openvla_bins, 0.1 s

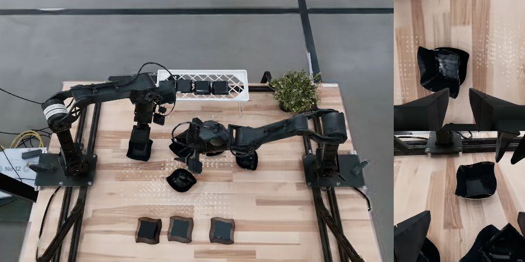R -63 59 982, -87 14 47, 7 -91 40, 79. L -202 -3 1034, -19 54 82, 3 -83 56, 26. Camera 1049, 0 -41 -91

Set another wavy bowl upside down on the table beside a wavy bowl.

128 128 128 128 128 128 255 127 131 133 127 127 127 85
